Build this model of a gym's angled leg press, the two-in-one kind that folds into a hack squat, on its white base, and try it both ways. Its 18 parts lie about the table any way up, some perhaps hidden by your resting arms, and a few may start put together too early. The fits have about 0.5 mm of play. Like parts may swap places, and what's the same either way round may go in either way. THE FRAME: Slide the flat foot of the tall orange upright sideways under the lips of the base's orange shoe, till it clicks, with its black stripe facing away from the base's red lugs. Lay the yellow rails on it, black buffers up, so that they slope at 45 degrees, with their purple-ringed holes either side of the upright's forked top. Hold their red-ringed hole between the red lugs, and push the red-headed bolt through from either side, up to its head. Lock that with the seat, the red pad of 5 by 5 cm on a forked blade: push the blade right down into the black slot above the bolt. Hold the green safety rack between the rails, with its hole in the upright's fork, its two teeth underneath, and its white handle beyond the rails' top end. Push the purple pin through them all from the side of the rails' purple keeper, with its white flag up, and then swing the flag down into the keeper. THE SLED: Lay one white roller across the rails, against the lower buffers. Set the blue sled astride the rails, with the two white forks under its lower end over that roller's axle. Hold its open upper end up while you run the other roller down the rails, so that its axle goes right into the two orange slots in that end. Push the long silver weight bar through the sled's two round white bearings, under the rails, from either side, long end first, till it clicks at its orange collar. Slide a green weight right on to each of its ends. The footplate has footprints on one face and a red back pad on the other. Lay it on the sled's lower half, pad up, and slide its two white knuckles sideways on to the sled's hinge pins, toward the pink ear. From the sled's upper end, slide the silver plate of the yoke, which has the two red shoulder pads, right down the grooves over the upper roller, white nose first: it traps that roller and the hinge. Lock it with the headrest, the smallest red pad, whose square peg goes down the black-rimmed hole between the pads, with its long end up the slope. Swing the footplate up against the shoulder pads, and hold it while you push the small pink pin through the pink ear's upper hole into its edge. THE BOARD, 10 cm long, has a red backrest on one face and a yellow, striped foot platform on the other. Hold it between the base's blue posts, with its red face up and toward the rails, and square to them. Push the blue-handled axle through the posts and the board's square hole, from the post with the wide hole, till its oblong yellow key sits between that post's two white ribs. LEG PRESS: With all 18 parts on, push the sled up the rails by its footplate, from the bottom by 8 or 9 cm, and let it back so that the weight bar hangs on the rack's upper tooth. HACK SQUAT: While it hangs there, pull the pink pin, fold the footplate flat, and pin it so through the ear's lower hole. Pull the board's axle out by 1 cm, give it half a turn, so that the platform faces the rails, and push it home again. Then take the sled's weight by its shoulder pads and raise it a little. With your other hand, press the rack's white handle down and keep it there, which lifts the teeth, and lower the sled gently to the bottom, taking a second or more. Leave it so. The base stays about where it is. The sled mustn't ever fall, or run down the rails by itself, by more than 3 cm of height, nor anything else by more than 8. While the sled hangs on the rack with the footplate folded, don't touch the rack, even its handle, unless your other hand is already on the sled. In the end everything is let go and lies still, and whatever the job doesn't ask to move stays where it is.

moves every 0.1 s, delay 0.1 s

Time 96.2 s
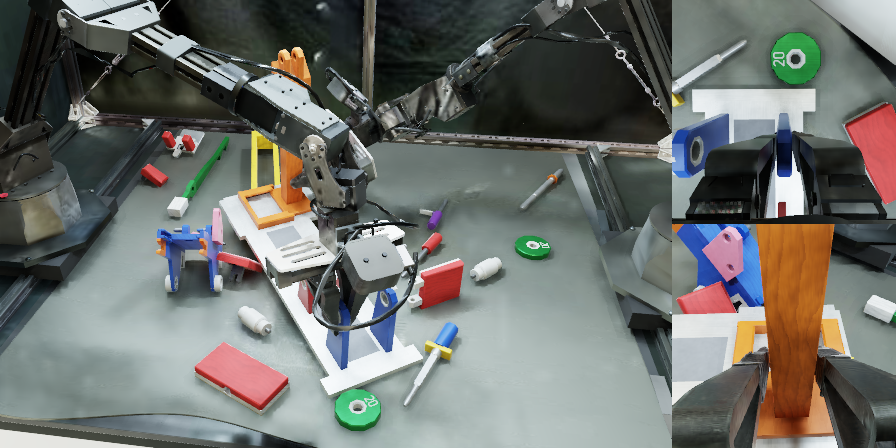C534 R482621464413527458454488588022 L502629389507598483589501545009

R500480499502499503490 L503491498
R499480499502499503490 L503491498
R499480499502499504490 L503491499
R499480499502499504490 L504491499
